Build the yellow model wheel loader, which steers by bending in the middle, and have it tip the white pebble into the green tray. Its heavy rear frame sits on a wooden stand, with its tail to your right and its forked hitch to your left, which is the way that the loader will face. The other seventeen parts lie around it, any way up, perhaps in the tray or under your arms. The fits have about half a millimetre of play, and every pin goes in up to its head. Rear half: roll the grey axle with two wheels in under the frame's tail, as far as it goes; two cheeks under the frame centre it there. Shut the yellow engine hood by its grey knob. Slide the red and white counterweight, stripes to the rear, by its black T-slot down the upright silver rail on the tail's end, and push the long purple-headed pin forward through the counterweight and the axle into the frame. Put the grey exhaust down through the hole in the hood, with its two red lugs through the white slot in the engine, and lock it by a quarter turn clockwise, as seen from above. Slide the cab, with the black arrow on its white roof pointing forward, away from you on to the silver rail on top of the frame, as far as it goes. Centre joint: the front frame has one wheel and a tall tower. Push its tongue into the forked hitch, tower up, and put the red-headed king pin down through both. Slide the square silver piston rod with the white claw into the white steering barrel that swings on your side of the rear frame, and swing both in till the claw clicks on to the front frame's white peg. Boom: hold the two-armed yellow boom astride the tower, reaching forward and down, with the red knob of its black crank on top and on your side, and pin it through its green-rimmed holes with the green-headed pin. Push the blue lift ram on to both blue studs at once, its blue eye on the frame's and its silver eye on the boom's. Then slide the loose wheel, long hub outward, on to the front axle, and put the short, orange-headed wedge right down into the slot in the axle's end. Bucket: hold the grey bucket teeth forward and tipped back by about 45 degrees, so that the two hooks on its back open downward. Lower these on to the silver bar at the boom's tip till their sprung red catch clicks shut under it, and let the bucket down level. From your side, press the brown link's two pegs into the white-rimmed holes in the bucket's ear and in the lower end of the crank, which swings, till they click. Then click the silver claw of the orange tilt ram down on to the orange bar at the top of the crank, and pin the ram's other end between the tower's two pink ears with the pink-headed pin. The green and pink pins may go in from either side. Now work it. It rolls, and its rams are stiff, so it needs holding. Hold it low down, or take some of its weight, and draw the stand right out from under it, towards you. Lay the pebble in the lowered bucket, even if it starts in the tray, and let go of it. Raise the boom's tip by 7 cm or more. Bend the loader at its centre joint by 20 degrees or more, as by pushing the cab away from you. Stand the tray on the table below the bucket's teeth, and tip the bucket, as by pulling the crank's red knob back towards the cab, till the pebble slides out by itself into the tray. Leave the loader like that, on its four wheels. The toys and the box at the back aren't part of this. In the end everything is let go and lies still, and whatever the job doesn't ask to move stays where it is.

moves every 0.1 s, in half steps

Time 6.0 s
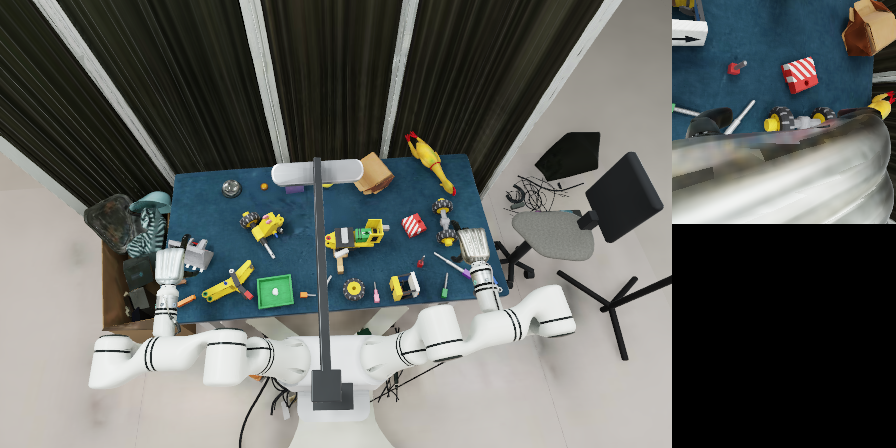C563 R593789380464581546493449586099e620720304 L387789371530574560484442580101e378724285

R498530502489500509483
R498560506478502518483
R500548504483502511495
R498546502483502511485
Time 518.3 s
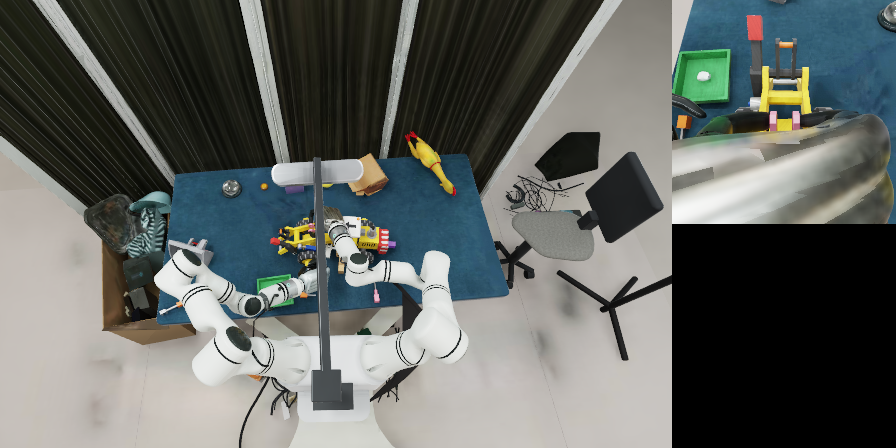C563 R478800399428569495492499600024e566760342 L477819370476576561597521512028e405729337

L493474493484472479500
L493480493486472479500
L493486493486474481500
L491492491484474481500
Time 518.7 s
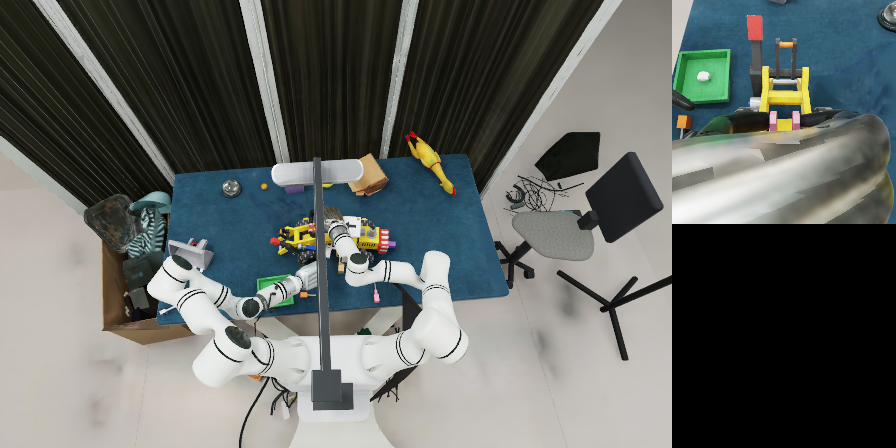C563 R478800399428569495492499600024e566760342 L476816368478586546595509529028e400730333

L491494491484472479500
L491496491484472479500
L493498491484474479500
L493500489484474479500
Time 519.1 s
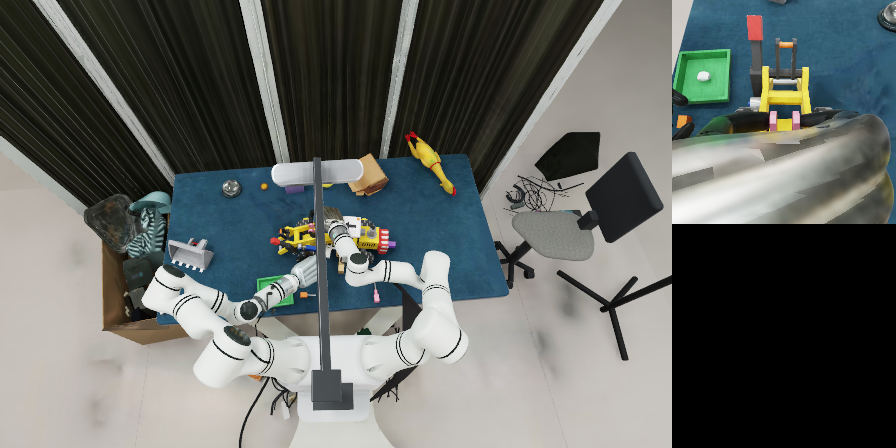C563 R478800399428569495492499600024e566760342 L474815366484594532588499547028e396733327

L493502489484472481500
L493504487484474481500e479530462
L493504487484474479500e478530456
L493508485482472478500
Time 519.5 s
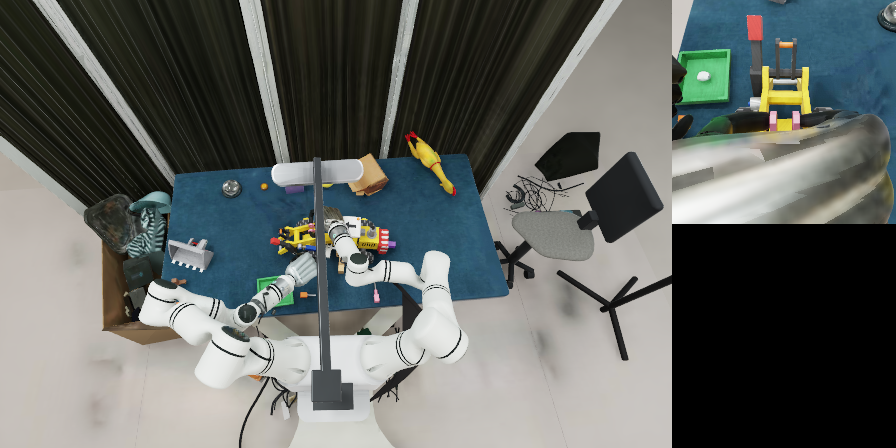C563 R478800399428569495492499600024e566760342 L472816364494598518577494564028e392739320

L495508486484474479500
L493510485484474479500
L491510485484474479500
L493512485484472479500
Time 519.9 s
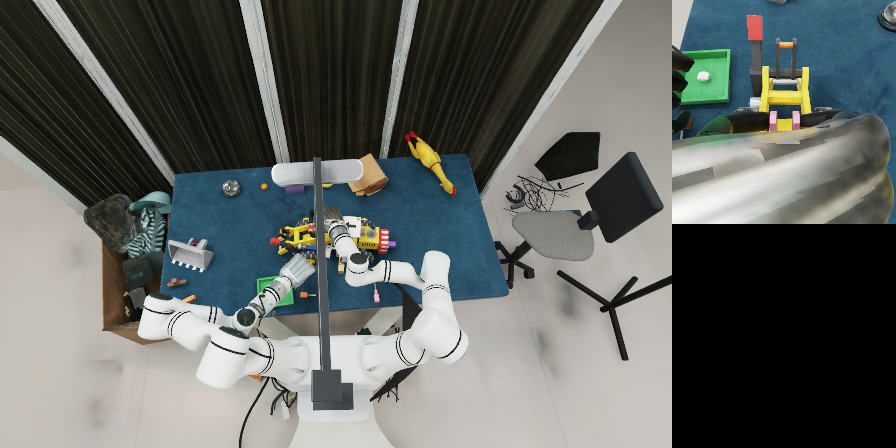C563 R478800399428569495492499600024e566760342 L471819361507600505562492578028e390743313

L493516485486472481500
L493518485484474479500
L491520485484474479500
L491524485485476483500e499530446
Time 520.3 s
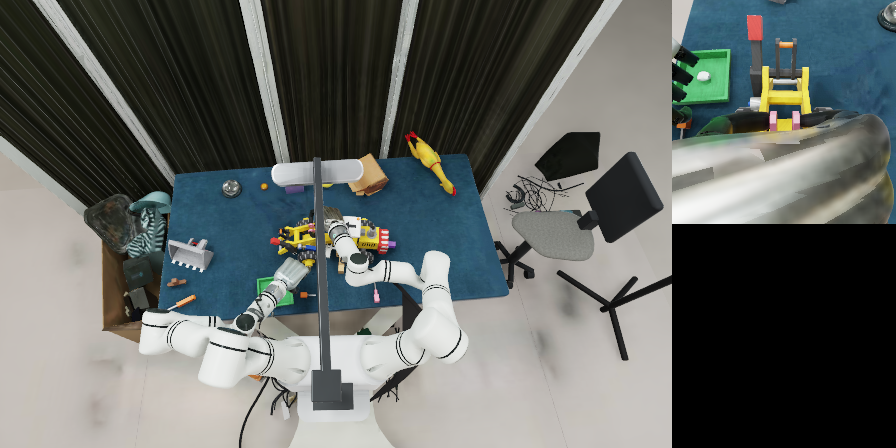C563 R478800399428569495492499600024e566760342 L469822357522597496544493589028e389748305

L495526486487480485500e502530450
L497522490489482487500
L497516494493486489500
L499514494495490492500
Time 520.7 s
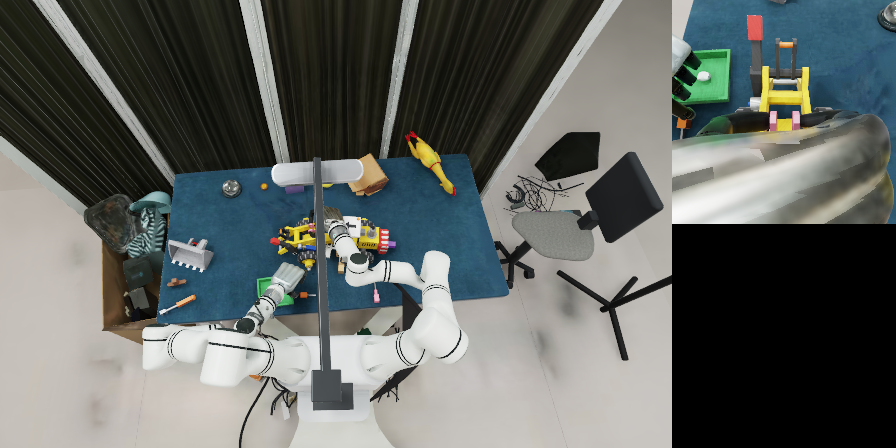C563 R478800399428569495492499600024e566760342 L468827355531595492533497594028e390752297

L497514494495492494500
L500512494495492494500
L498512496495492494500
L498512496495492494500
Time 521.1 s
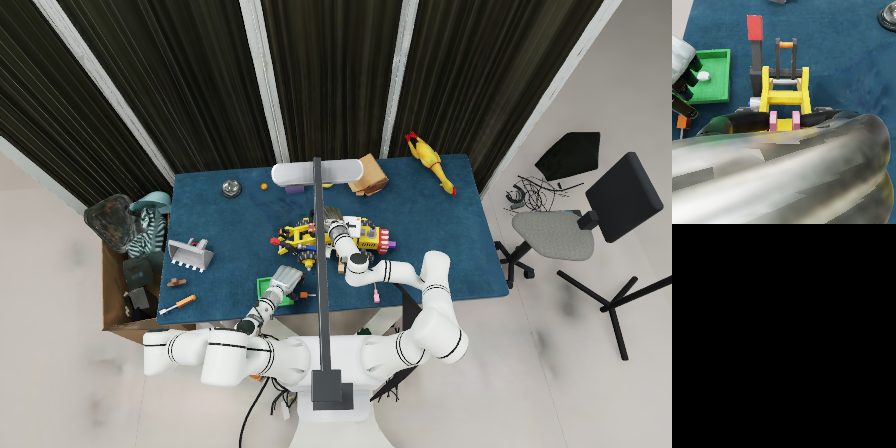C563 R478800399428569495492499600024e566760342 L468829354536593490527499596028e390754295

L498508498
hold
hold
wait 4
L504504500
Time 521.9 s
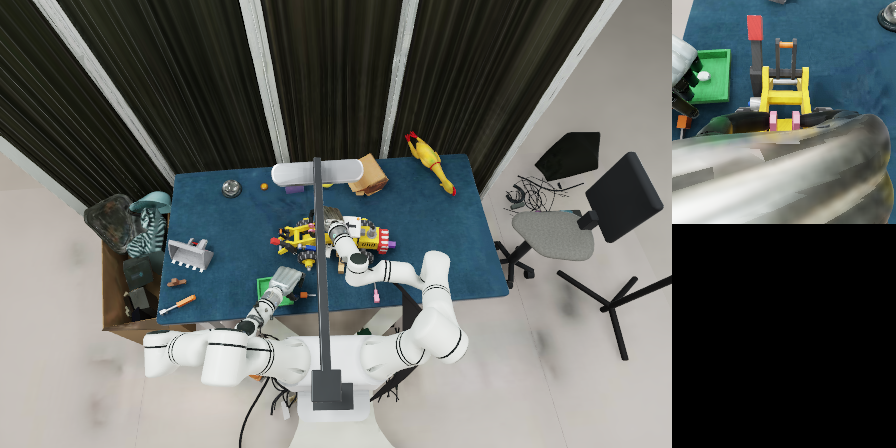C563 R478800399428569495492499600024e566760342 L468830353537592490526500597028e390755294

L508510499
L508512499
L508512497
L506510497
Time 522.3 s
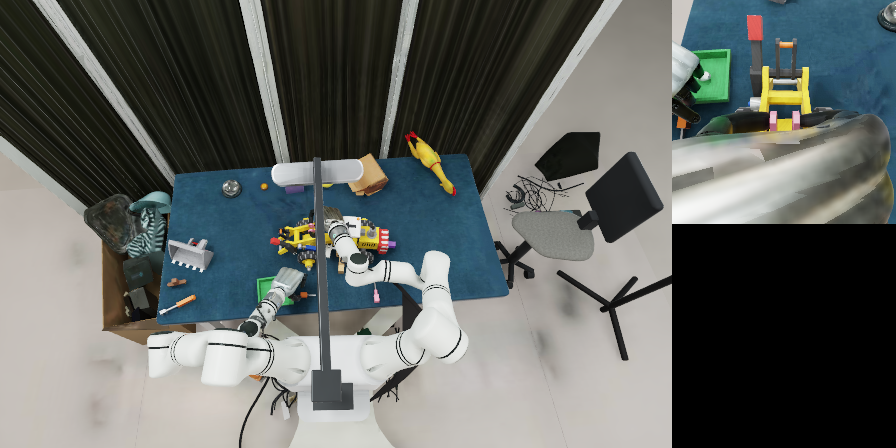C563 R478800399428569495492499600024e566760342 L470832353537592490526500597028e392757294

L506510497
L506512497
L508514495
L508514495
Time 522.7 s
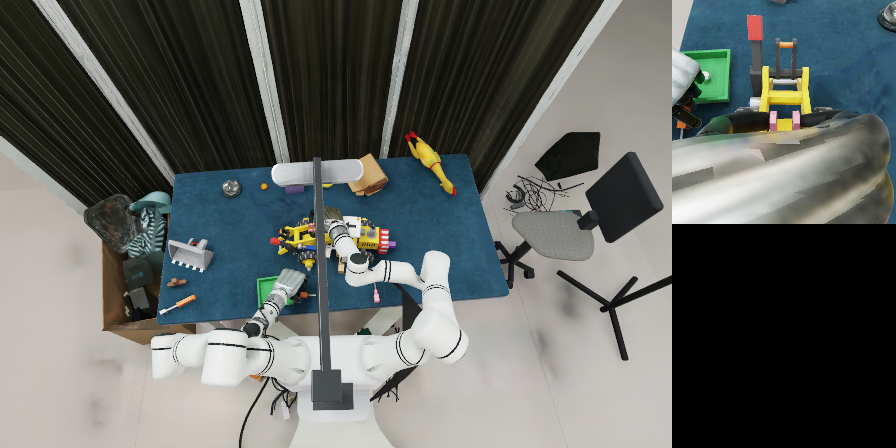C563 R478800399428569495492499600024e566760342 L471834353537592490526500597028e394759293

L506510497
L504510498502500500500
L504512498e507510487
L504510496
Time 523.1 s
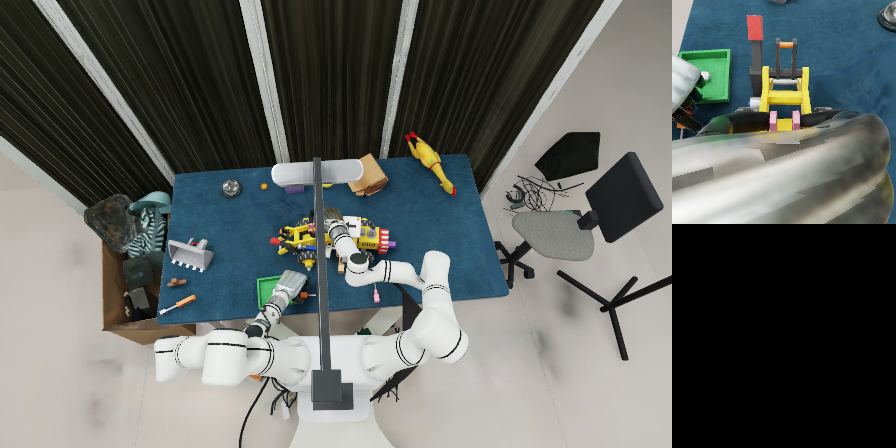C563 R478800399428569495492499600024e566760342 L472837353537592491525499597028e395760292

L502508498
L500508500
L500508500
L500508498
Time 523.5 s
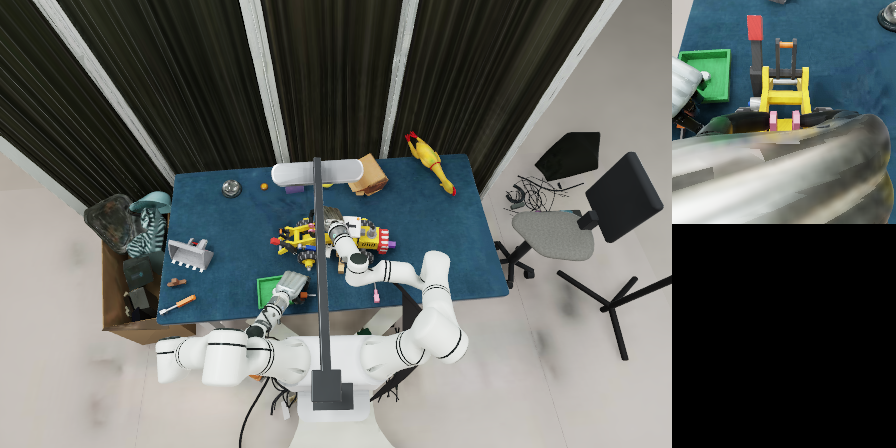C563 R478800399428569495492499600024e566760342 L472838353537592491525499597028e396761291

L500508498
L500510498
L500508498
L500500500
